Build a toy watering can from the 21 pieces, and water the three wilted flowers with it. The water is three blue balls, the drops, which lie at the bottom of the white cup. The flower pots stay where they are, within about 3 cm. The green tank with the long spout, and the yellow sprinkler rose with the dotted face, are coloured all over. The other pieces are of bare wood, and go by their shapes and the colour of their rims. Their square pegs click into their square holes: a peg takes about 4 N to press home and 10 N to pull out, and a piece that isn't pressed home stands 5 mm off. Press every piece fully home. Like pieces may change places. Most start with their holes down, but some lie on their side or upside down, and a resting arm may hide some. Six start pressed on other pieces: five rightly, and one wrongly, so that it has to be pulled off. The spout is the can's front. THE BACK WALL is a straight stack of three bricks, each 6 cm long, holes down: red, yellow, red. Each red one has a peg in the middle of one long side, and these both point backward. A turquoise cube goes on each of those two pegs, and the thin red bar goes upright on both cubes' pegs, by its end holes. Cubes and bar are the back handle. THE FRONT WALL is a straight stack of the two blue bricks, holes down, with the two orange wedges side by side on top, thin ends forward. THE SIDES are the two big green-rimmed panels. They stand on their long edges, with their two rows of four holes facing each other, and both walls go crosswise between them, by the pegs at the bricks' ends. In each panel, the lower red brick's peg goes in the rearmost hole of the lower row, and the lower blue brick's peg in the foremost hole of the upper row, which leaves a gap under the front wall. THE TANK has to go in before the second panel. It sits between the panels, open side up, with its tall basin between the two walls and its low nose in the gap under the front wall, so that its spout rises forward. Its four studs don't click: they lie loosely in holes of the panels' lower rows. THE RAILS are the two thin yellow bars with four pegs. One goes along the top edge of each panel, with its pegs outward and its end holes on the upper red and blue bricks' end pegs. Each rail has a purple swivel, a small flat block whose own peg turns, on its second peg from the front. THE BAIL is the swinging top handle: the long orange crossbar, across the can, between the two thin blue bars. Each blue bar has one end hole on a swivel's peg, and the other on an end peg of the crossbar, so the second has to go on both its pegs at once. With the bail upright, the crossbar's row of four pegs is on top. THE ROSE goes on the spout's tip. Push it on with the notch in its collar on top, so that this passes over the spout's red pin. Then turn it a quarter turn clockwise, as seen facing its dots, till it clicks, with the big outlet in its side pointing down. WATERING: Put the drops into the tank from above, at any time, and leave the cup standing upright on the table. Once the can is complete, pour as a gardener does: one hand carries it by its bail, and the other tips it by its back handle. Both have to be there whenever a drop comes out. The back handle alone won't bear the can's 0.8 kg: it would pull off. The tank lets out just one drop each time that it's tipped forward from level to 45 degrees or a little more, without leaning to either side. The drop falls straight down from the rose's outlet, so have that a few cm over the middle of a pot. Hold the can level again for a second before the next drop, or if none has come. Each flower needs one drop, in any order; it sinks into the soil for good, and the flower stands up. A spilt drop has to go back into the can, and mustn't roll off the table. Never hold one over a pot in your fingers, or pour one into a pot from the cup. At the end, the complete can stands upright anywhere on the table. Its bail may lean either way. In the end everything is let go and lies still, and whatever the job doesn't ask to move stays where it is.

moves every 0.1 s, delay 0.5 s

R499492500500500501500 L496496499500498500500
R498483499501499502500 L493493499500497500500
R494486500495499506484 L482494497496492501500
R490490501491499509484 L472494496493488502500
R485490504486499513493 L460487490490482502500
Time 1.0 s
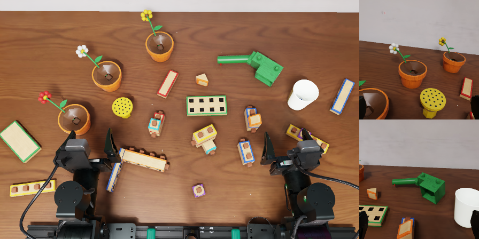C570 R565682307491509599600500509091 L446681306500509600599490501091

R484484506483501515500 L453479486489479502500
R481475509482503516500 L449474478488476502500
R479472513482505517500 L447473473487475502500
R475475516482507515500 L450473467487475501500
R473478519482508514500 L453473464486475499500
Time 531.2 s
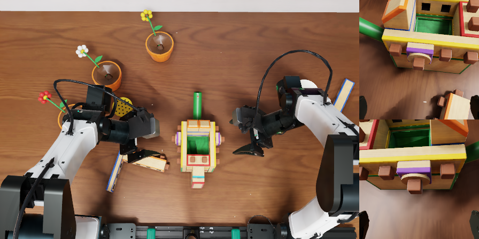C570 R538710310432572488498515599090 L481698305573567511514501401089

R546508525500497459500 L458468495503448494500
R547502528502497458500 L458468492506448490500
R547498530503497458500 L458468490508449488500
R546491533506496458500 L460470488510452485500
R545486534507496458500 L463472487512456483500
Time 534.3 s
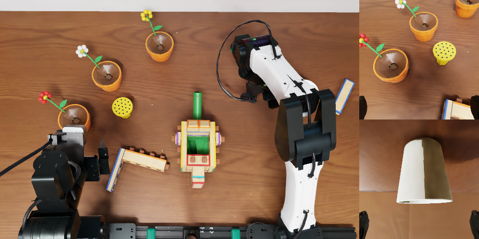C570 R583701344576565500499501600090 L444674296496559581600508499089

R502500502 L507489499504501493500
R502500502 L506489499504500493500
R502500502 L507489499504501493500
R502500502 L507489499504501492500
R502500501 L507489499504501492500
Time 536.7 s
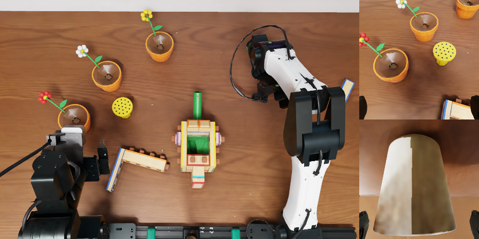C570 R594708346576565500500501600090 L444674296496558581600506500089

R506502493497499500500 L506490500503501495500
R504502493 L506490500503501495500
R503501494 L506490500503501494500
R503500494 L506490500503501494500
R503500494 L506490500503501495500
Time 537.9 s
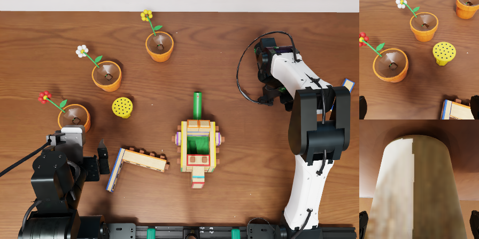C570 R598712345576565499498503600090 L444674296496558581600506501089

R500495500 L505490500503501495500
R500495500 L506490500503501494500
R500495500 L506490500503501495500
R500495500 L506490500503502495500
R500495500 L506490500503501495500
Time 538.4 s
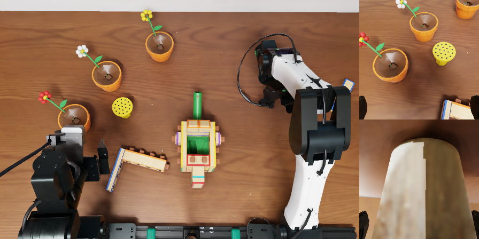C570 R599713344576565498498506600090 L444674296496558581600506501089

R500495500 L506490500503501495500
R500495500 L506490500503501495500
R500496501 L505490500503501495500
R500496501 L506490500503501494500
R500496501 L506490500503501495500
R500496501 L506490500503501495500
R500496501 L505490500503501495500
R500496501 L506490500503501495500
R500496501 L506490500503501495500
R500496501 L505490500503501495500
R500496501 L506490500503501494500
R500497501 L506490500503501495500
R500497501 L506490500503501495500
R500498500 L505490500503501495500
R500498501 L505490500503501495500
R500498500501500500460 L506490500503501495500
R500498500501500500460 L506490500503501495500
R500498500500500500460 L506490500503501495500
R500499500500500500460 L505490500503501495500
R500499501501500500460 L506490500503501494500
R500499501 L506490500503501495500
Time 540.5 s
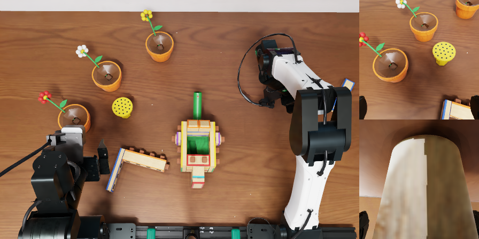C570 R599712344576565498498505600074 L444674296496558581600506501089

L506490500503501495500
L505490500503501495500
L505490500503501495500
L506490500503501495500
L506490500503501495500
L506490500503501495500
L505490500503501495500
L506490500503501494500
L506490500503501495500
L506490500503501495500
L505490500503501495500
L505490500503501494500
L506490500503501495500
L507490500503502495500
L506490500503501495500
L505490500503501495500
L505490500503501495500
L506490500503501495500
L506490500503502495500
L506490500503501495500
L506490500503501495500
L506490500503501495500
L505490500503501495500
L506490500503501495500
R499494504501500500490 L506490500503501495500
R498488508502500501490 L505490500503501495500
R492483510504499502490 L505490500503501495500
R487479510504499504490 L506490500503501495500
R475476509504497507490 L506490500503501495500
R464474510506495509490 L505490500503501495500
R445474510508492513490 L505490500503501495500
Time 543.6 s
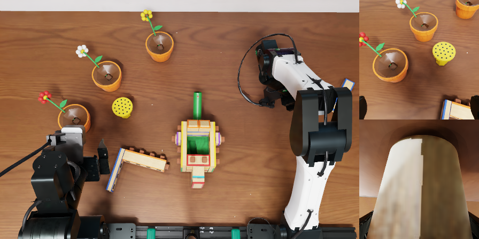C570 R599711344576565498498505600074 L444674296496558581600506500089

R433475509507490516490 L506490500503501495500
R425477505507489519490 L506490500503501495500
R421480501506489521490 L506490500503501495500
R420482494504488521490 L505490500503501495500
R420482489502488521490 L505490500503501495500
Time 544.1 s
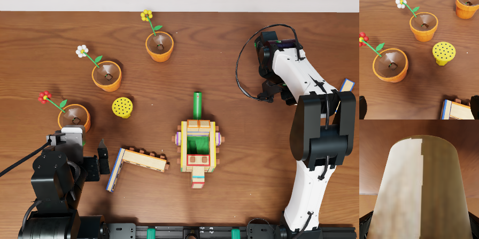C570 R594703346573568502495502600074 L444674296496558581600506500089

R422482482500488521490 L506490500503501495500
R423482479500488522490 L506490500503501495500
R425481474499488522490 L505490500503501495500
R426479469497488522490 L505490500503501495500
R428477464496488522490 L506490500503501495500
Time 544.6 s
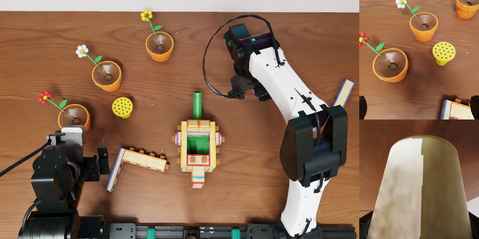C570 R566694346557580518479493597074 L444674296496558581600506500089

R428476461496488522490 L506490500503501495500
R430475456495487522490 L506490500503501495500
R433474453494487522490 L505490500503501495500
R438473448492487522490 L505490500503501495500
R441473445491487522490 L506490500503501495500
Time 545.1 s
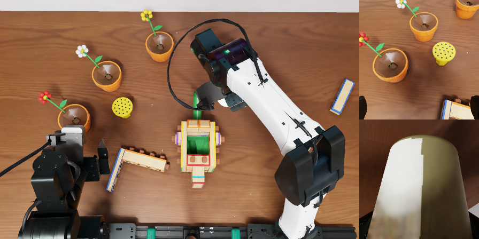C570 R538686336534591525463488592074 L444674296496558581600506500089

R446479446490488520490 L506490500503501495500
R451486447489488518490 L505490500503501495500
R460503456490490515490 L505490500503501495500
R468518463490492512490 L506490500503501495500
R479536472491495507490 L506490500503501495500
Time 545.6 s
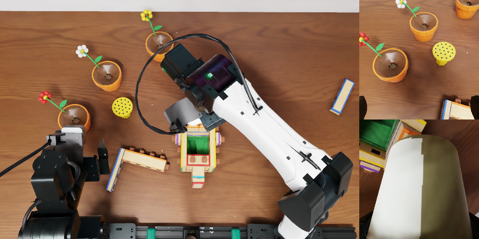C570 R513674317506597525449481584074 L444674296496558581600506500089

R486548477491497504490 L506490500503501495500
R492547481492498502490 L505490500503501495500
R496540483493499502490 L506490500503501495500
R495525485494499502490 L506490500503501495500
R495515486495499503490 L505490500503501495500
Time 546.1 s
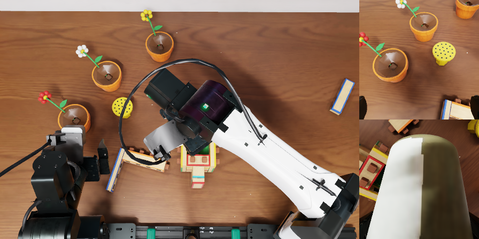C570 R500674305487597520442476578074 L444674296496558581600506500089

R492507488496498503490 L505490500503501495500
R492504489495498503490 L506490500503501495500
R491503489495498503490 L506490500503501495500
R491503490495498503490 L505490500503501495500
R491504490495498502490 L505490500503501495500
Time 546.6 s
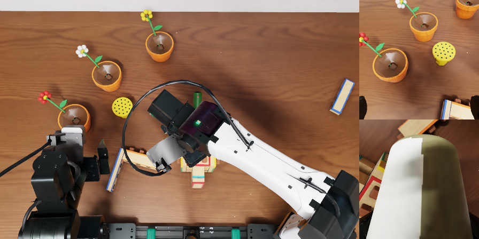C570 R500689301487598517442479578074 L444674296496558581600506500089

R491503490496498502490 L506490500503501495500
R491503490496498502490 L506490500503501495500
R491504490496499502490 L506490500503501495500
R492504490496499502490 L505490500503501495500
R492504491496499502490 L505490500503501495500
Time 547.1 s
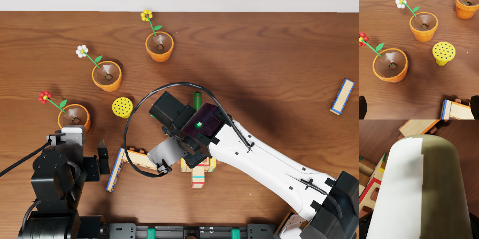C570 R500690301486598516441479578074 L444674296496558581600506500089

R492503491496499502490 L506490500503501495500
R492503491496499502490 L506490500503501495500
R492503491496498502490 L505490500503501495500
R492503491496498502490 L505490500503501495500
R492503491496499502490 L506490500503501495500
R492503491496499502490 L506490500503501495500
R492503491496498502490 L505490500503501495500
R492503491496498502490 L505490500503501495500
R492503491496498502490 L506490500503501495500
R492503491496499502490 L506490500503501495500
R492503491496499502490 L506490500503501495500
R493503492496499502490 L505490500503501495500
R493503493496499502490 L505490500503501495500
R493503493496499502490 L506490500503501495500
R494503493496499502490 L506490500503501495500
R494503494497499502490 L505490500503501495500
R494503494497499501490 L505490500503501495500
R494503494497499501490 L506490500503501495500
R494505494496499503490 L506490500503501495500
R494506494495498505490 L506490500503501495500
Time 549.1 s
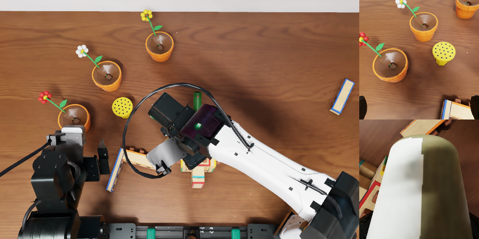C570 R500690300486598516441479578074 L444674296496558581600506500089

R495510494492496509490 L505490500503501495500
R495511493490495513490 L505490500503501495500
R497510494488494515490 L506490500503501495500
R496509492487494517490 L506490500503501495500
R494506492487494517490 L505490500503501495500
R494503491488494517490 L505490500503501495500
R493501491489495516490 L506490500503501495500
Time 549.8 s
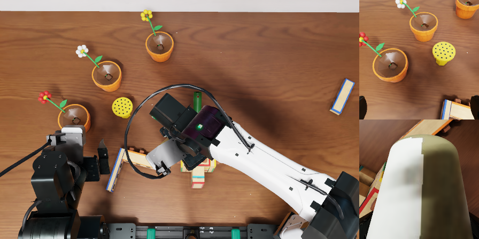C570 R499692300478597513442477578074 L444674296496558581600506500089

R494499491489496515490 L506490500503501495500
R494499491490496513490 L506490500503501495500
R494498492491496512490 L505490500503501495500
R494498492492497512490 L505490500503501495500
R494498493492497512490 L506490500503501495500
